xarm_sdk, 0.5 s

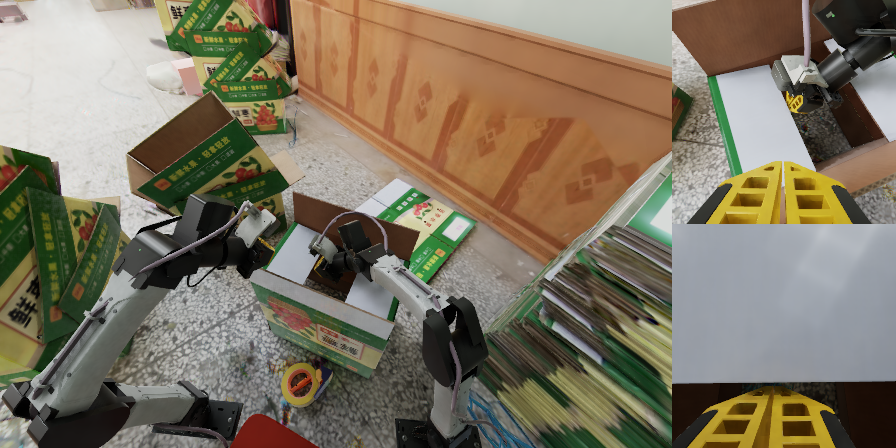R 380 35 352, 20 71 -68, 95 -31 -4, 0. L 290 133 550, 55 -47 -69, -65 -76 1, 0. Camera -60 -41 1053, 66 4 -75, 8 -100 2
right.set_servo_cartesian([380.4, 35.1, 351.7, -176.6, -47.3, 69.3])
right.set_gripper_position(0)
left.set_servo_cartesian([289.9, 133.3, 549.5, 179.6, -46.7, -40.0])
left.set_gripper_position(0)

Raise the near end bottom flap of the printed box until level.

right.set_servo_cartesian([382.5, 39.6, 367.6, -178.7, -48.6, 71.0])
